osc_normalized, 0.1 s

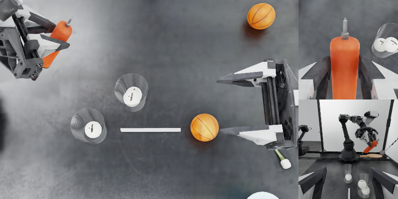R -3 -129 247, -1 100 0, 100 1 1, 79. L 139 172 224, 32 -67 -68, -89 -46 4, 33. Camera -153 -6 793, 28 1 -96, 0 -100 -1

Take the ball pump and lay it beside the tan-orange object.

[0.000, 0.000, 0.000, 0.000, 0.000, 0.000, -1.00, 0.090, 0.101, -0.087, 0.127, 0.088, 0.109, 1.00]
